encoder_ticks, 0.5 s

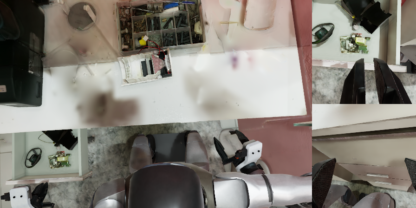R joints -4 -94 110 -24 41 -80 -30, 109 -195 -12, 82 34 -46, 19 -92 -33, 81. L joints 62 33 67 -2 -28 23 -69, -9 413 -7, 57 4 -82, 7 -100 1, 10. Camera 151 -6 703, 11 5 -99, -6 -100 -5
2001,982,3301,1779,2513,1139,1707,81,2749,2427,2809,2029,1731,2312,1263,10

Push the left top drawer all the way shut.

2001,982,3301,1779,2513,1139,1707,82,2646,2205,2734,2182,1849,1944,1286,0
